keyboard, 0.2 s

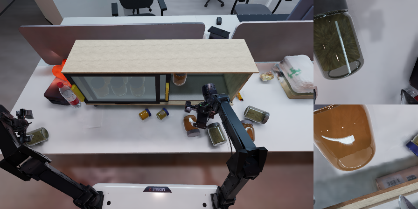R 202 748 411, -22 93 28, -96 -26 13, 88. L -682 748 326, -25 92 31, -14 -35 93, 88. Camera 891, -1 85 52, 100 1 0

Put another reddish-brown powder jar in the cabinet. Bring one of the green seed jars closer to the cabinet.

R> a1 r1 s10 k1 q6 l2 L> a11 f6 s9 k2 q4 l4
